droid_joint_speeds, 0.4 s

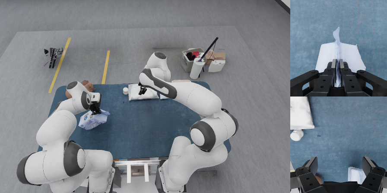R joints 76 -22 -52 -126 2 121 66, 466 -26 364, 0 36 -93, -100 -3 -1, 71. L joints -2 -29 13 -156 -10 126 58, 359 271 236, 1 -24 -97, -100 -3 0, 4. Camera -199 -46 1258, 56 -1 -83, -1 -100 1

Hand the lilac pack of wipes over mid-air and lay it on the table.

[-0.24, -0.16, -0.01, -0.07, -0.11, -0.10, -0.16, 0.11, 0.00, 0.16, -0.51, -0.08, 0.26, 0.26, -0.62, 1.00]
